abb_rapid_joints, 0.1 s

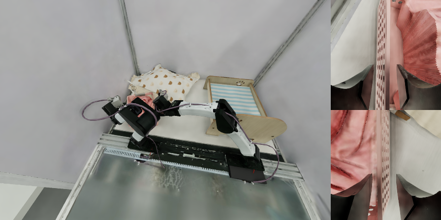R joints 72 139 114 -21 25 45, 239 262 73, 59 47 -65, 38 -88 -28, 37. L joints 63 67 19 4 43 10, 209 477 68, 84 16 -52, 38 -86 34, 35. Camera -241 126 734, 61 10 -79, 16 -99 0
T_ROB_R: MoveAbsJ [71.9,138.5,113.8,-21.2,24.9,45.0], vmax, fine, tool0;
T_ROB_R: g_MoveTo 36.5;
T_ROB_L: MoveAbsJ [63.5,67.3,19.5,3.5,43.1,9.9], vmax, fine, tool0;
T_ROB_L: g_MoveTo 34.9;

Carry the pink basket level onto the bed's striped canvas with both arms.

T_ROB_R: MoveAbsJ [72.7,140.4,114.7,-19.5,25.9,46.1], vmax, fine, tool0;
T_ROB_R: g_MoveTo 30.3;
T_ROB_L: MoveAbsJ [61.7,69.6,16.2,12.5,41.3,8.0], vmax, fine, tool0;
T_ROB_L: g_MoveTo 30.0;
